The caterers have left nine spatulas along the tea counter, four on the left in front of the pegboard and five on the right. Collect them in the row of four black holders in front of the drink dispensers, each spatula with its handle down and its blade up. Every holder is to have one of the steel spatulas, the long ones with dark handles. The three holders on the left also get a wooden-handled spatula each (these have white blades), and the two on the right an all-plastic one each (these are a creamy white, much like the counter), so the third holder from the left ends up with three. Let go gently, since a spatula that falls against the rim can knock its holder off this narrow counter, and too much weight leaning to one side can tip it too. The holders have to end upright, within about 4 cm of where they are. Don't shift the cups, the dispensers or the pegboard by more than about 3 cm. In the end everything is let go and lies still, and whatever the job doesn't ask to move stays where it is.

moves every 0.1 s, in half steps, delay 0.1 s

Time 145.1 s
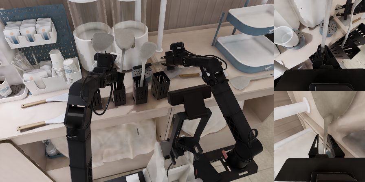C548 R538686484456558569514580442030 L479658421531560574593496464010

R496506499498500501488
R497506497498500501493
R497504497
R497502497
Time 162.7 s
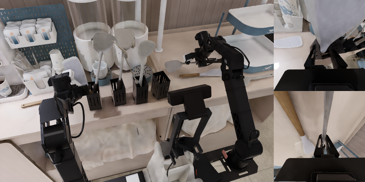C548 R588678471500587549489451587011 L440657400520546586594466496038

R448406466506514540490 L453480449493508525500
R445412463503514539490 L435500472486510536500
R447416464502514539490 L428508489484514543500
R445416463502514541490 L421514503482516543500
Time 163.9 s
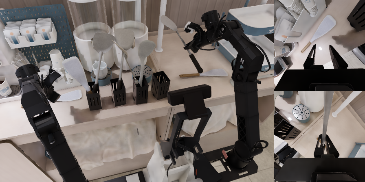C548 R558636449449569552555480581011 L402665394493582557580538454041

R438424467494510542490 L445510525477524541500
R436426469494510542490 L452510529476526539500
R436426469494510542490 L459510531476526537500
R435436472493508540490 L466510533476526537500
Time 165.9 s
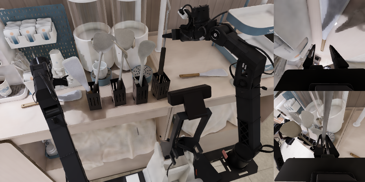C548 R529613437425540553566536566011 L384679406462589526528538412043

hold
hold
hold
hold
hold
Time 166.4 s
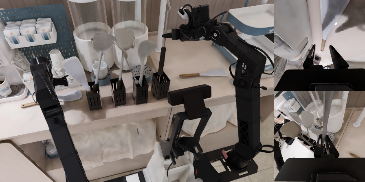C548 R529614438425540553566536566011 L384679406462589526528538412043

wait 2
R506512506499500502490 L498510501498502499500
R513524515 L496520499495502497500
R517542516 L493530498494502495496
R516550512498500501490 L493538498494502494500
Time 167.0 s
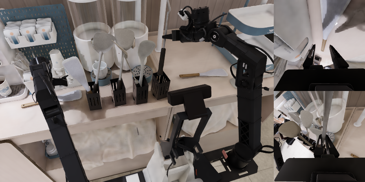C548 R529616439424539553565538566011 L383680406462589526527537411042

R508556498497498503490 L494534500494502495495
R505562490494498502490 L494532502
R504570486492498500490 L496528501497500497495
R503574489492500500490 L494526502
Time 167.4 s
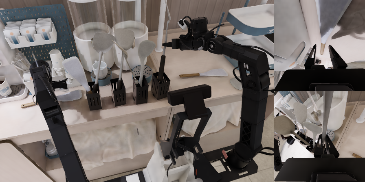C548 R530628439423540551564540566011 L382686406464590524527534410037

R503572491492500502490 L495524504
R501570491492498502490 L497522503
R501562491494498502490 L499518502
R504556493494498502490 L500516500497500497500
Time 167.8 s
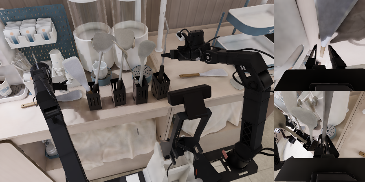C548 R530641437422541548563544564011 L381689407465591523528534410034

R503550495494498502490 L498512501
R503546497494500500490 L498510501
R501538498494500500490 L500508500498500499490
R501534498 L502508499498500499490
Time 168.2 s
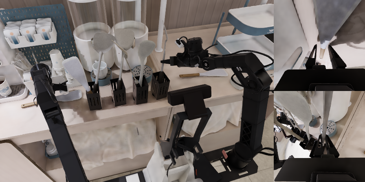C548 R530650436421541546562547563011 L380691407465591522528533410032

R503530497 L502508499500500500471
R503526497496500501490 L502506499500500500475
R503522497 L503506497498500499482
R504520499 L503504497498500499482
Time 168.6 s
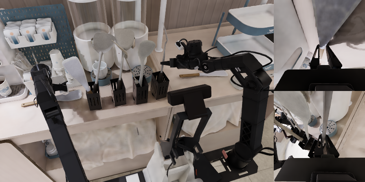C548 R530652436421539546561548564011 L380692408465591523528533410019

R504518499495500497490 L503504497498500499482
R504518499495500497490 L504504499
R504518499495500497490 L504504499
R504518499495500497490 L502504499
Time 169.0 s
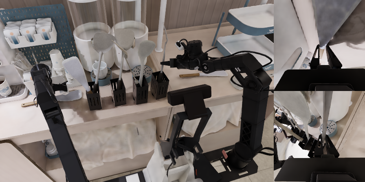C548 R530652436420539546560548564011 L380692407465591522528532410019

R502516499
R501514498
R501512498
R501512498
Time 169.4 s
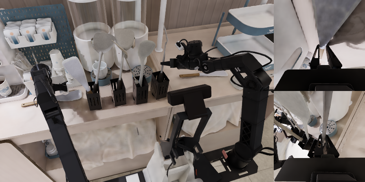C548 R530652436420539546560548564011 L380692407466591522528532410019

R501512498
R501512498
R501510498497500497514 L499496498502500501490
R501510498497500497507 L500488500
R500508500498500499515 L499478498503502503490
R499486504505500503509 L499470502506502505490
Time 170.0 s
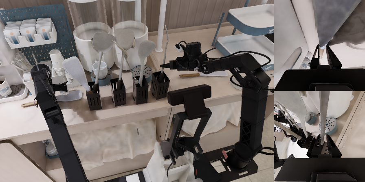C548 R530656435421543544561549562021 L380692407466591522528532410019

R520466490506500505506 L499460502507500504490
R545456476506500505500 L497450505510500505490
R578462474508498491500 L497442505512500507490
R593476476509492476500 L497438505512498505490
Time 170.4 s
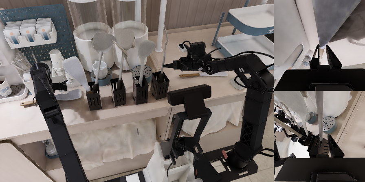C548 R536653433421543544562548563028 L381688407465590524527534410019

R607496486512488463500 L497438503515494502490
R612504497514484456500 L497440503518492499490
R615506507513484454500 L497440497520492496490
R614508509513484454500 L498438494521490494490
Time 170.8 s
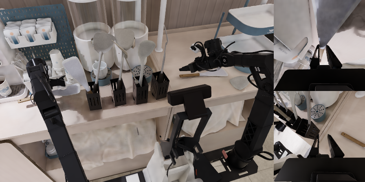C548 R557656430432562540564524573028 L381680406465589529531540414019

R615510513511482455509 L498436494521488494490
R617514514509482453509 L499438496521488494490
R620514518509482453509 L502438493520490492490
R618510518509478453505 L501436491520490492490
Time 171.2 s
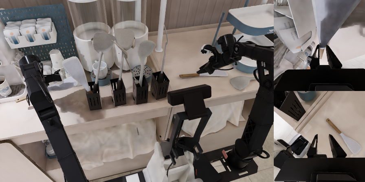C548 R581660431451580536556497583037 L382671405469588536541547422019

R621508520507478454508 L501436491521488494490
R622508521505478455506 L504438493521488494490
R624506523502478453508 L506440492520490492490
R623504525502476453506 L504442493520490492490
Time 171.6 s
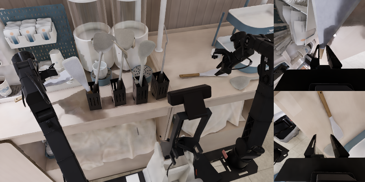C548 R605663434475592532534478591046 L383663403472585544551552431019

R623504527503474455508 L504444493519488492490
R625504527501474456506 L508446491519490492490
R625504527499476456500 L508448493517492495490
R622502530499474454500 L506450492517492495490
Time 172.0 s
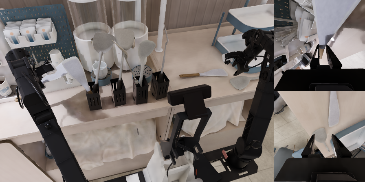C548 R630666438501596529506471596055 L384656402475583550560554441019

R620506530497474455500 L507454496515492495490
R618508531495474456500 L506458494513494496490
R608518532493478462500 L509460495513496496490
R595524530491480469500 L506460494513494496490
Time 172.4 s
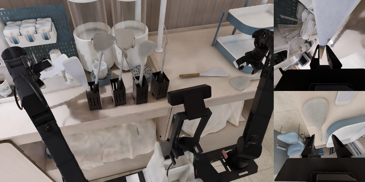C548 R654668443526593526478479595055 L386651401477580555566554448019

R559540522489488485500 L505464494512494498490
R527552513491498499500 L505466496510496499490
R507534508 L504472499508498500490
R502508506 L500478500507500502490
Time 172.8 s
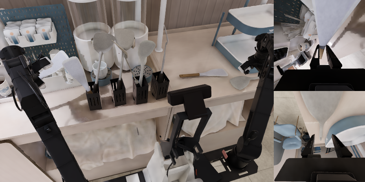C548 R665677446533592521471489595055 L387648400478579557569554452019

R501494504 L499480498505500503490
R501490504 L499480498505500503490
R501490504 L500482500505500503490
R501490504 L500482500505500503490
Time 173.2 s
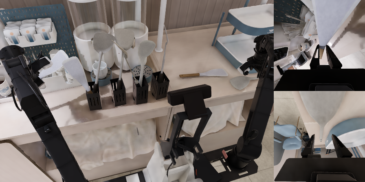C548 R665678446533592520471490595055 L387647400478579558569554453019

R501492504 L500484500
R501496502 L498492501
L498496501
hold
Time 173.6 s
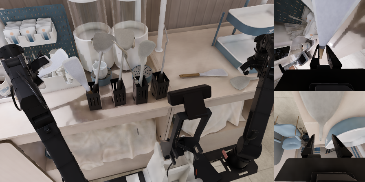C548 R665677446533592521470489595055 L387645400477578559569556454019

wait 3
R498510501496500501500 L517476507510496497490
R496518501490500503500 L532454515519494494490
R496530501487498504495 L553424522531492493490
R496538501487498504495 L564412526536490489490
